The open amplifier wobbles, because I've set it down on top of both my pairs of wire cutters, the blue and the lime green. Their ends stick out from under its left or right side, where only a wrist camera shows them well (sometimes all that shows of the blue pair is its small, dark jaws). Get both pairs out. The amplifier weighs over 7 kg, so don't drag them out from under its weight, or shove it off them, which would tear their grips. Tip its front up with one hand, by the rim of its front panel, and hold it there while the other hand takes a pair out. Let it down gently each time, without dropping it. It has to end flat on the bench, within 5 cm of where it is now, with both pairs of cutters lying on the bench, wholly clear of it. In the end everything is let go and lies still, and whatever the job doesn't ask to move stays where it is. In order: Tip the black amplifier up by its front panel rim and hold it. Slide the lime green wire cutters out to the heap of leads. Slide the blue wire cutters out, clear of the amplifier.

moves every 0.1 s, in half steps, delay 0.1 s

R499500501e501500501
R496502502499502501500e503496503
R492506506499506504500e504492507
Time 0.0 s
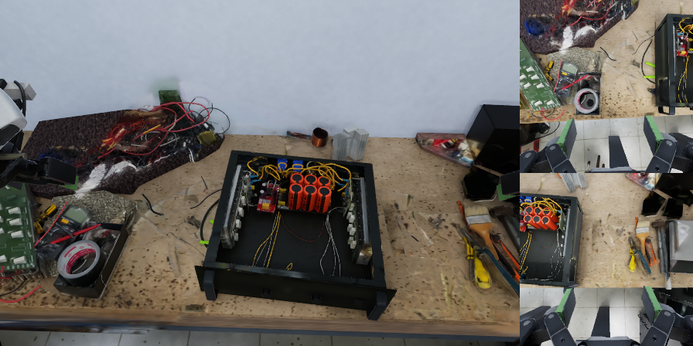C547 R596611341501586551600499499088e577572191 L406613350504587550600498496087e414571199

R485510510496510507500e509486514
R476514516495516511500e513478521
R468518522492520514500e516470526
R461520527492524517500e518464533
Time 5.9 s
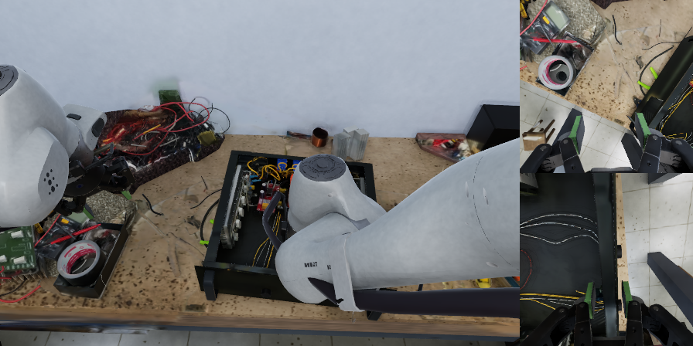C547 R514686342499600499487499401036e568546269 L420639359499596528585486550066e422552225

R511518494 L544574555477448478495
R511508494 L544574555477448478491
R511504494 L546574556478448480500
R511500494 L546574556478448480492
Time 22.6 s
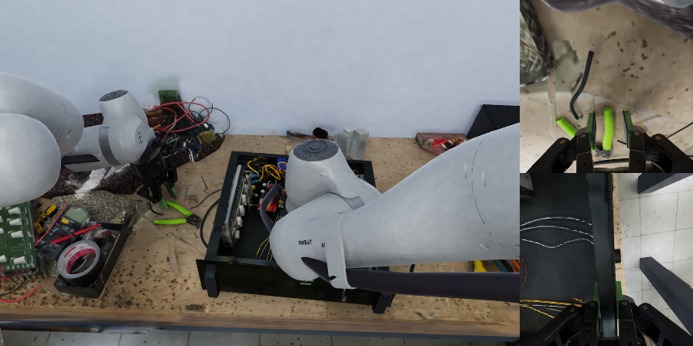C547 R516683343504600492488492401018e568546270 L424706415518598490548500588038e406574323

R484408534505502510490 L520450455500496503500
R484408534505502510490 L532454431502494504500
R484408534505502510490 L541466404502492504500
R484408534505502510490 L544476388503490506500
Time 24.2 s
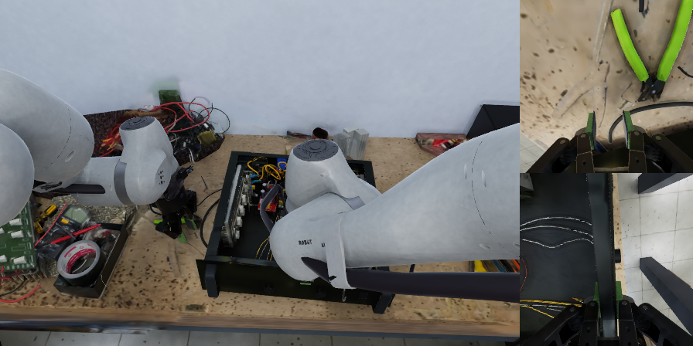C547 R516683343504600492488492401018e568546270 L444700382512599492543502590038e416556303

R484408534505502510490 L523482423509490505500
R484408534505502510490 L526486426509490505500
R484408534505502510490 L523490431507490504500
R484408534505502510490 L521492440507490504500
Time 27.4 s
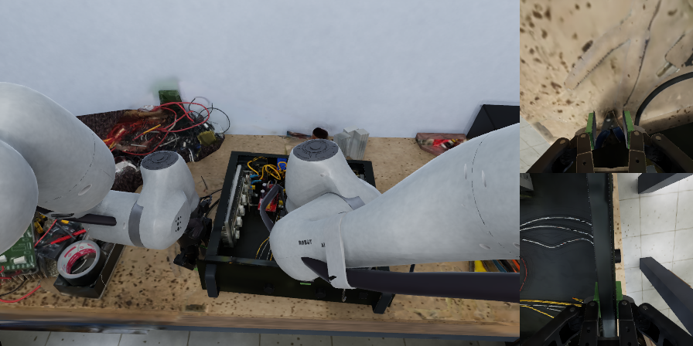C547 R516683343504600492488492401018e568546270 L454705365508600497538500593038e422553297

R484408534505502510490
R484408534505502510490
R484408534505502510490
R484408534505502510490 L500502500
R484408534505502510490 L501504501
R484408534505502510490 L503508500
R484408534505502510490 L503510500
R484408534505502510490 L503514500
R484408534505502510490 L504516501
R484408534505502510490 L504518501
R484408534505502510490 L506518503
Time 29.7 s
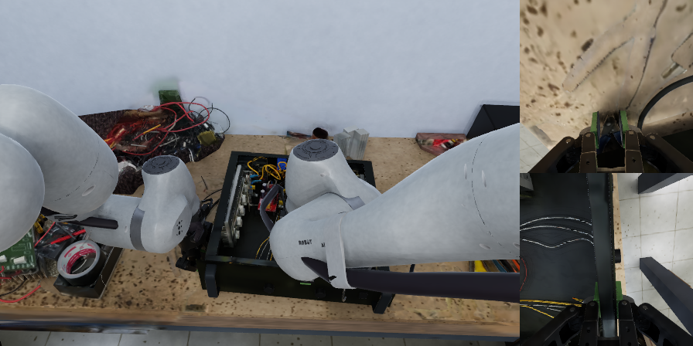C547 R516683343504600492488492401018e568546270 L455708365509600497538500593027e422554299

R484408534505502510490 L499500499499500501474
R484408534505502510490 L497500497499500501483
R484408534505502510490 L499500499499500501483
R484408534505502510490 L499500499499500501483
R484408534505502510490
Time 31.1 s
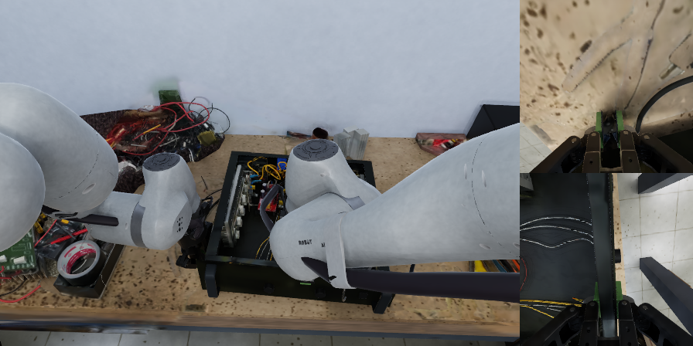C547 R516683343504600492488492401018e568546270 L454707365508600495538501593018e422554299

R484408534505502510490 L497478497
R484408534505502510490 L491478497
R484408534505502510490 L476480499
R484408534505502510490 L462480503
R484408534505502510490 L441480508
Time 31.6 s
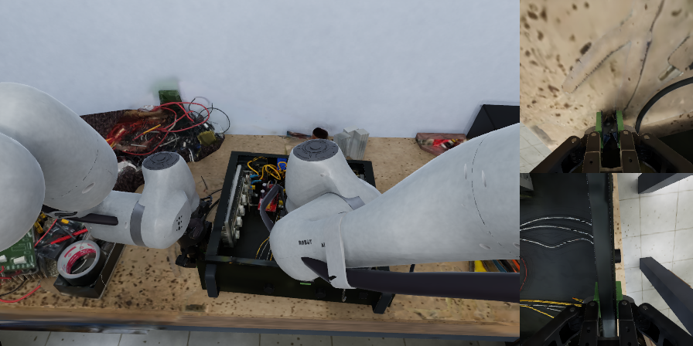C547 R516683343504600492488492401018e568546270 L453707366508600495538501593018e421554299

R484408534505502510490 L424480511
R484408534505502510490 L413480514
R484408534505502510490 L407480514
R484408534505502510490 L407478517
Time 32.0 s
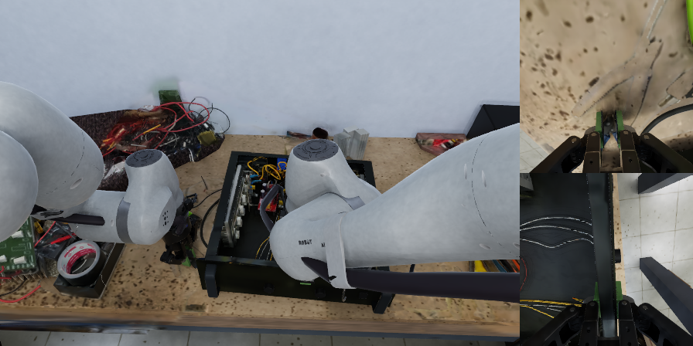C547 R516683343504600492488492401018e568546270 L443708369508600495538501592018e419554300

R484408534505502510490 L412478521
R484408534505502510490 L440478515
R484408534505502510490 L450478516
R484408534505502510490 L460480517
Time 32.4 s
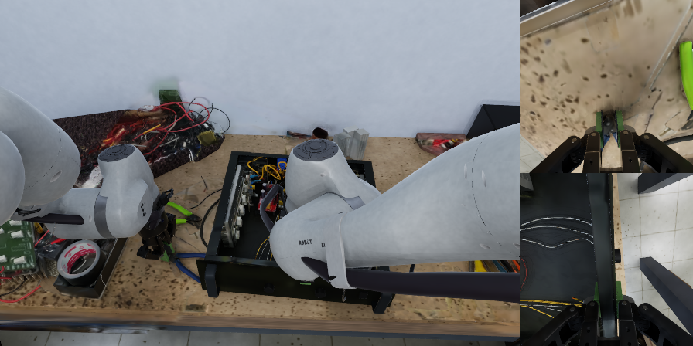C547 R516683343504600492488492401018e568546270 L430707372507600495538501592018e415554300

R484408534505502510490 L460480517
R484408534505502510490 L468482514
R484408534505502510490 L472486512
R484408534505502510490 L478490509
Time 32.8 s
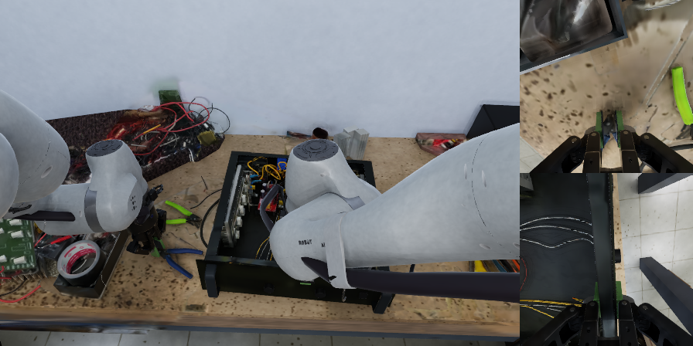C547 R516683343504600492488492401018e568546270 L424706374507600496538501592018e413554300

R484408534505502510490 L480492509
R484408534505502510490 L480494509
R484408534505502510490 L483494509
R484408534505502510490 L488502507
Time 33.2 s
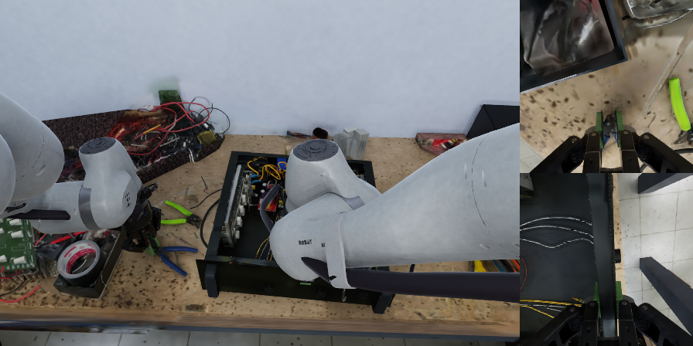C547 R516683343504600492488492401018e568546270 L420705375507600496538501592018e412554300

R484408534505502510490 L492508506
R484408534505502510490 L496510504
R484408534505502510490 L499510504
R484408534505502510490 L500506506
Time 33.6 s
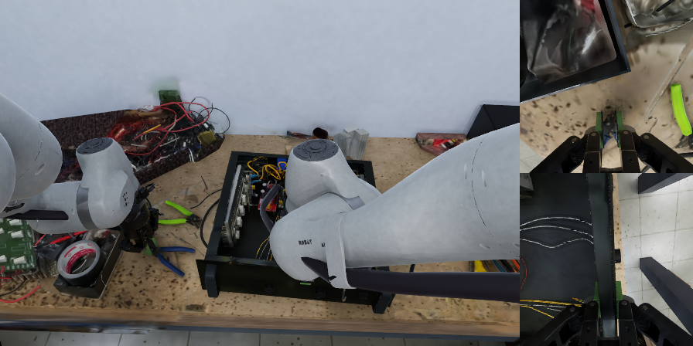C547 R516683343504600492488492401018e568546270 L419706375507600495538502592018e412555301

R484408534505502510490 L500502508
R484408534505502510490 L500498508
R484408534505502510490 L499498507
R484408534505502510490 L500498506
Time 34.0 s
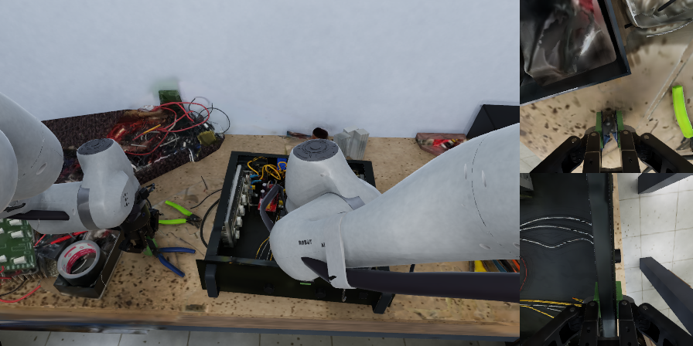C547 R516683343504600492488492401018e568546270 L419707376507600495538502592018e412555301

R484408534505502510490 L502498504
R484408534505502510490 L506500503
R484408534505502510490 L506500500
R484408534505502510490 L504500498
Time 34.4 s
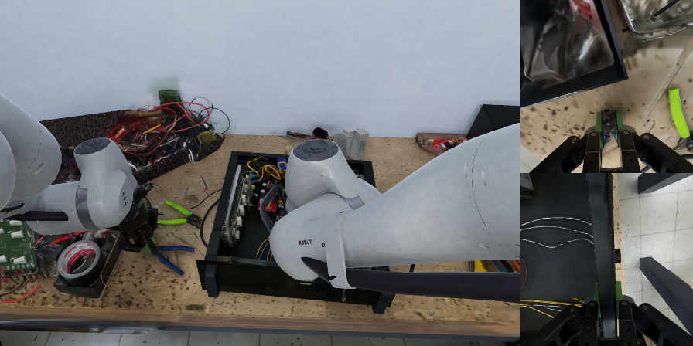C547 R516683343504600492488492401018e568546270 L418707376508600496538501593018e411555301

R484408534505502510490
R484408534505502510490
R484408534505502510490
R484408534505502510490
R486410533506502508490 L500500497500500500521
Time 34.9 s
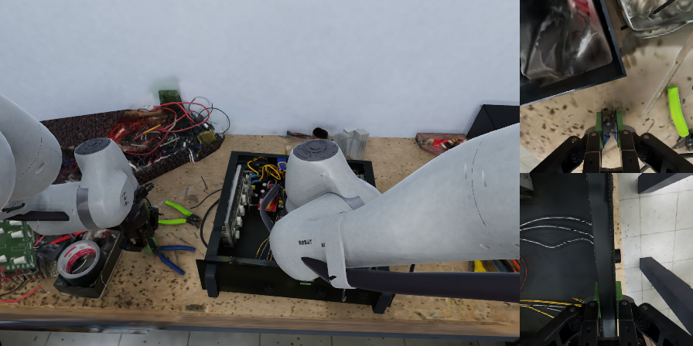C547 R516683343504600492488492401018e568546270 L419707376508600496538500593018e411555301

R486412533506502508490 L500498497500500500521
R485420530506502508490 L500496497500500500521
R487426529506502508490 L500496497500500500511
R487432526506502508490 L500488497
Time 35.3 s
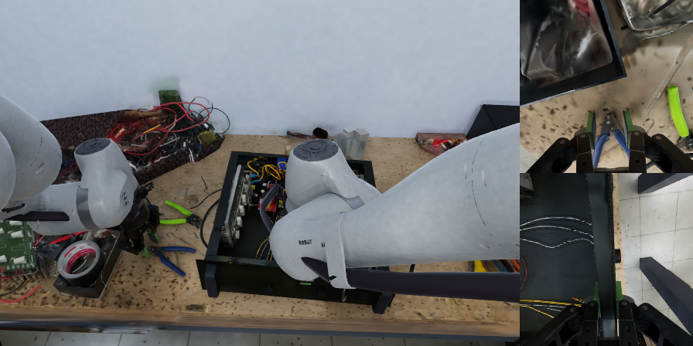C547 R516683343504600492488492401018e568546270 L419707376509600496538500593039e411555301

R485438525509502508490 L500480497
R487444523509502508490 L500456497
R488448522509502508490 L500434497
R488450522507502507490 L498408496
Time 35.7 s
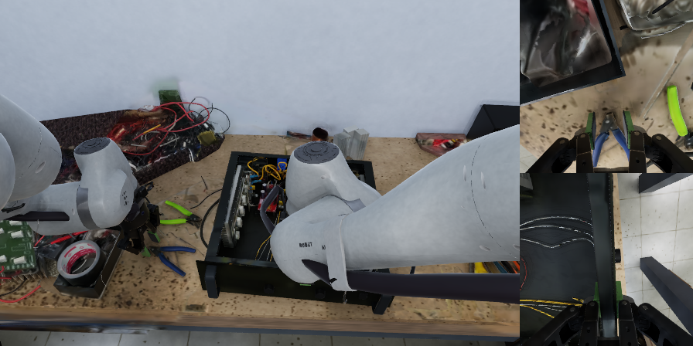C547 R516684342503600492488493401018e568546270 L419706377509600497538500593039e411555300

R488448522507502507490 L498392493
R488450522507502507490 L498384493
R488450522507502507490 L498384490
R487452523507502504490 L498386490499500501505
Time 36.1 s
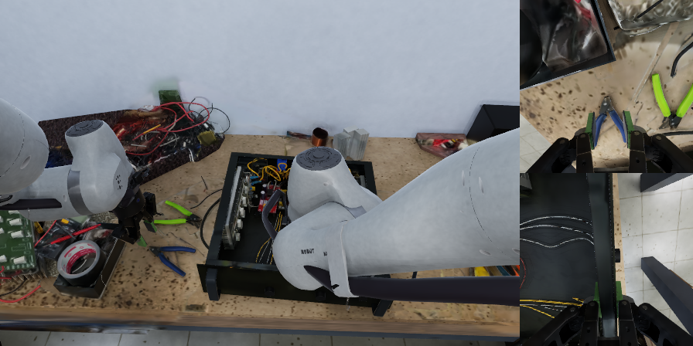C547 R516686342503600493488494401018e568546270 L419694378509600497538500593039e413551292

R487452523507502504490 L498388490497500500505
R487452523507502504490 L498392490499500499506
R487454523507502504490 L498394490
R487454523507502504490 L497414492
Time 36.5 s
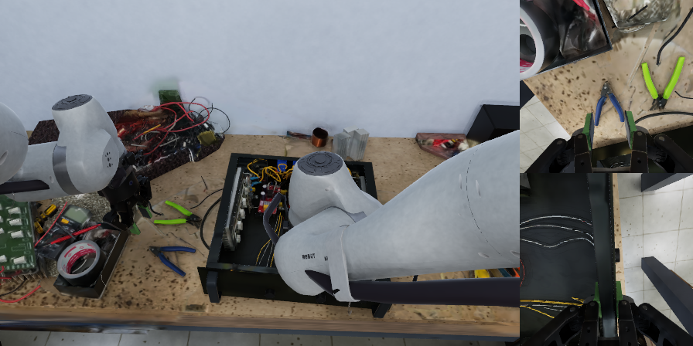C547 R516687341502600494489494401018e567547270 L419680377509600497538499593044e414547282

R488456522507502504490 L497430492
R487460520507502504490 L497454492
R488464519509502503490 L497470492
R489470517509504503490 L497480492
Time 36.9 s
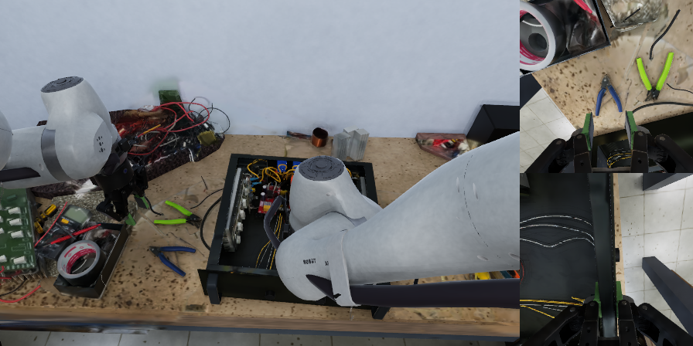C547 R516688341502600495489495401018e567547270 L419672377509600498538499592045e416545276

R489476515509504503490 L497482492
R489478515507504501490 L497484494
R489486512509504503490 L496486496
R492496509510504501490 L497490497
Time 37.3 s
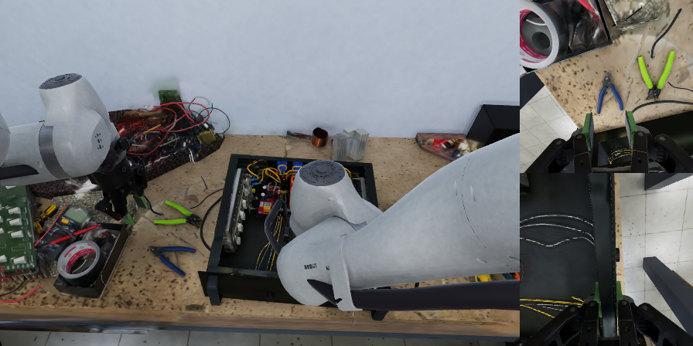C547 R516689341501600496490496401018e567547271 L419670377509599496538500592045e416545276

R492504506510506501490 L499496499
R492506506507506501490
R493508504506506500490 L501504499
R492508503504506501490 L501504499
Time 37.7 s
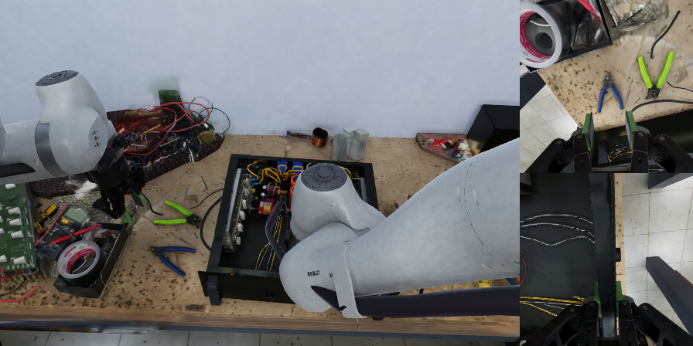C547 R516689341501600499490499401018e567546270 L419669376509600496538500593045e416545274

R492508503503506500490 L503504500
R492508503503506500527 L503504500
R492508503503506500527 L503504500
R492508503503506500527 L503504500
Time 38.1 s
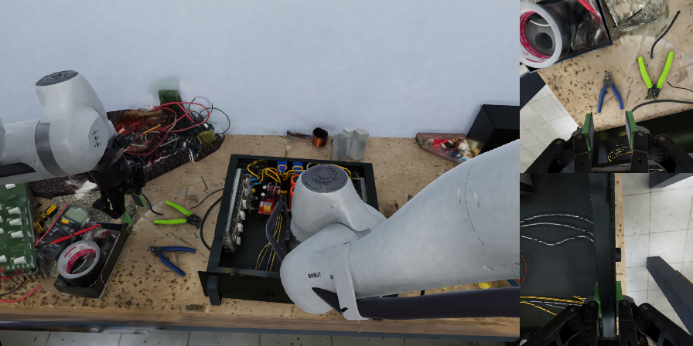C547 R516689341501600500489500401023e567546270 L419669376509600496538500593045e416545274

R493508502500502500518 L503504500
R493494499499500499505 L503504500
R493480502 L501504499
R494450503 L500504500
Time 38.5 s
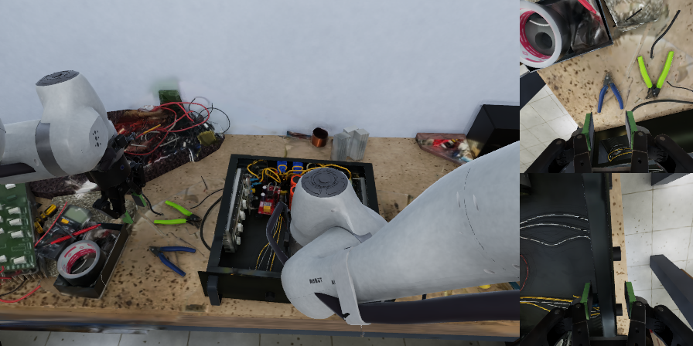C547 R516690341501600502487502401045e568546269 L419669376509600496538500593045e416545274

R497420506 L500504500
R500416503 L500504500
R500400500
R501398496
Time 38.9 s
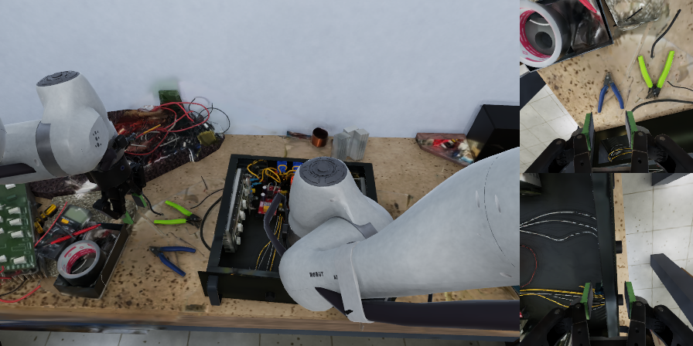C547 R515683342501600503487503401045e570545265 L419669376509599496538500592045e416545274

R500408494
R498414493
R496426493493498502500
R496436493493498502500
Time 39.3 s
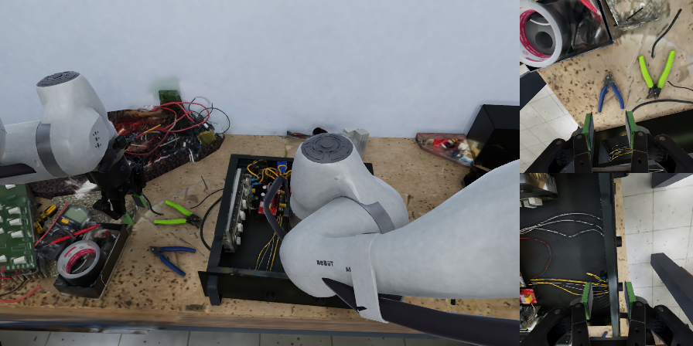C547 R516671342502600504487504401045e574544257 L419669376509599496538500592045e416545274

R493444493493498502500
R493452493492498503500
R491456492492498503500
R493466490493498504500
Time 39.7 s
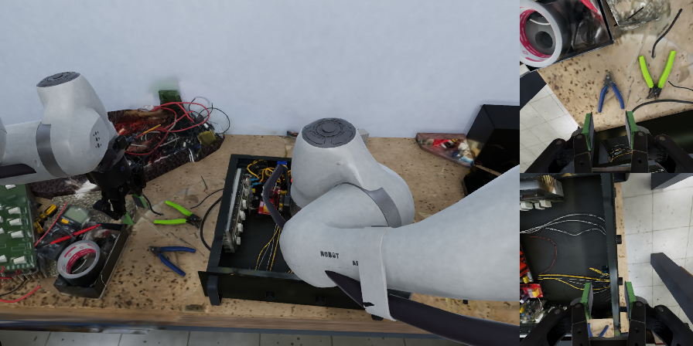C547 R516665343503600504486504401045e576544254 L419669376509599496538500593045e416545275

R491468489493498504500
R491468489492496503500
R491466489492496503500
R491462489492498503500
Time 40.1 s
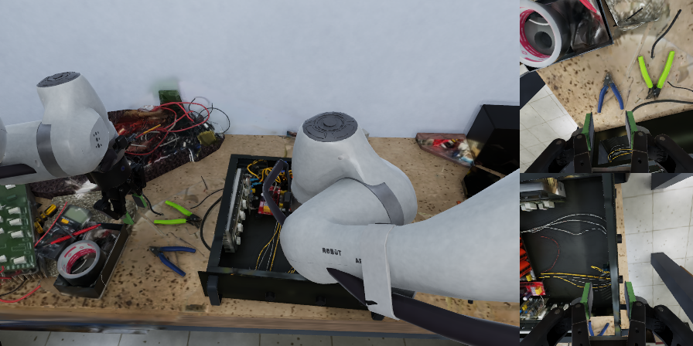C547 R516662343503600504486505401045e577544252 L419669376509599496538500593045e416545275

R491466489493498504500
R491472489493498504500
R491478489492498503500
R493482488492498503500
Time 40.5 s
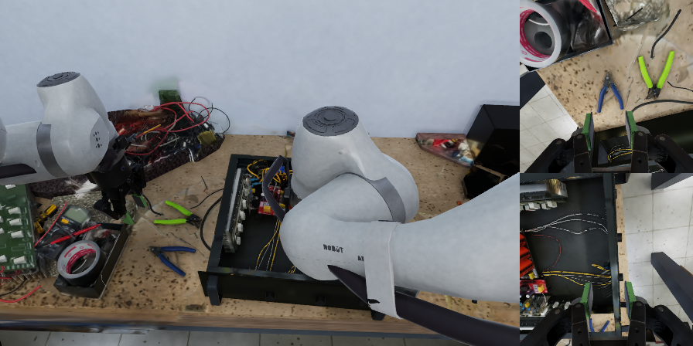C547 R516660343503600505486505401045e577544251 L419669376509599496538500593045e416545275

R491482489490498505500
R491482489492498503500
R491484492493496504500
R491488495496496504500
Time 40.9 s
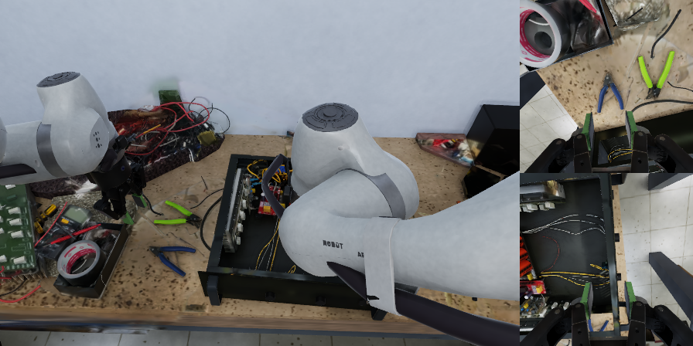C547 R516659342502600503486503401045e577544251 L419669376509599496538500593045e416545275

R497494497497496503500
hold
hold
hold
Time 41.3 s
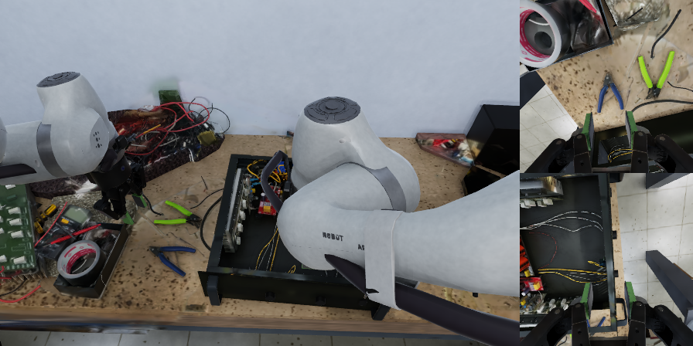C547 R515658341501600501487501401045e578544251 L419669376509599496538500593045e416545275

hold
hold
hold
hold
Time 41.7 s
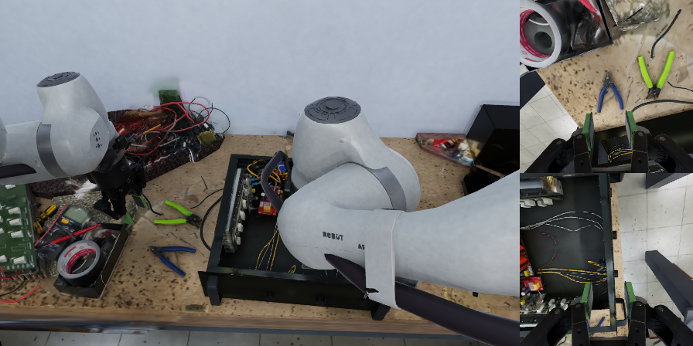C547 R515658341501600501488501401045e578544251 L419669376509599496538500593045e416545275

hold
hold
hold
hold
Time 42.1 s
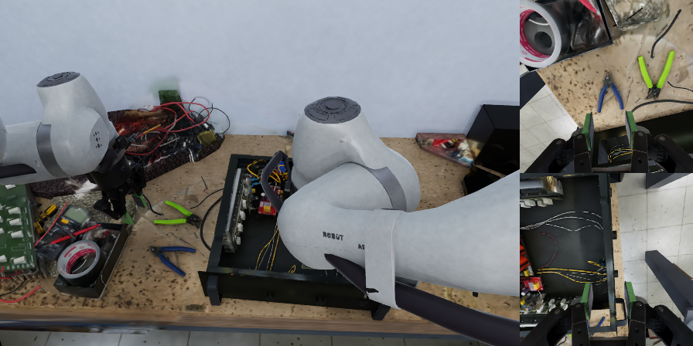C547 R515658341501600501488501401045e578544251 L419669376509599496538500593045e416545275

hold
hold
hold
hold
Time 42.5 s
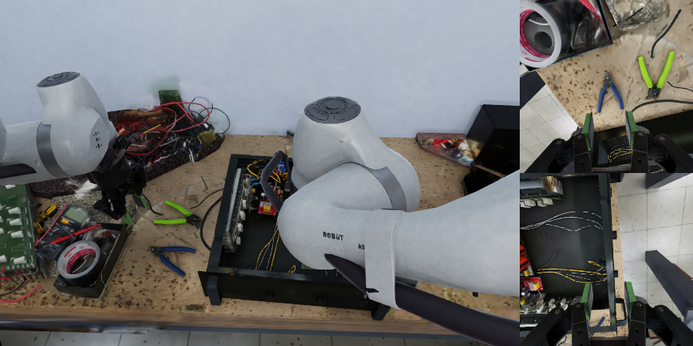C547 R515658341501600501488501401045e578544251 L419669376509599496538500593045e416545275

done
